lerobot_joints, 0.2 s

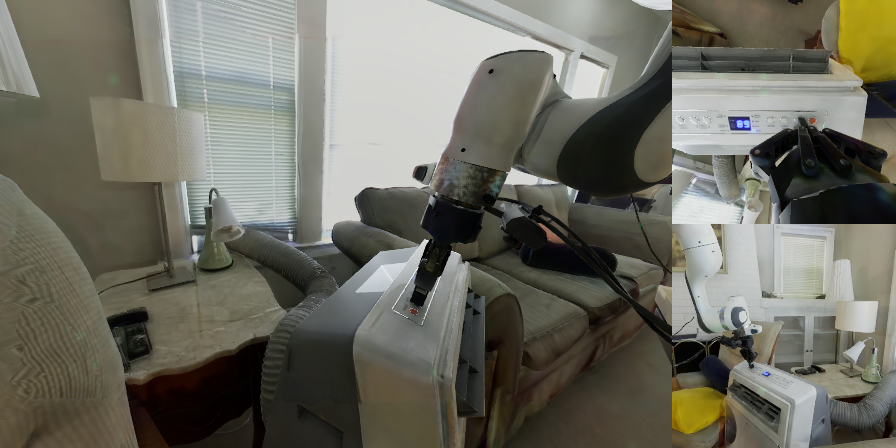R joints 30 22 0 -132 -19 167 37, 490 303 274, 21 5 -98, -22 97 0, 0. Camera 343 688 494, 63 -74 -26, -76 -65 3
{"j1.pos": 30.2, "j2.pos": 22.4, "j3.pos": 0.5, "j4.pos": -131.9, "j5.pos": -19.0, "j6.pos": 166.7, "j7.pos": 36.7, "grip.pos": 0}

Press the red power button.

{"j1.pos": 34.0, "j2.pos": 22.2, "j3.pos": -1.1, "j4.pos": -130.8, "j5.pos": -20.3, "j6.pos": 164.2, "j7.pos": 40.7, "grip.pos": 0}
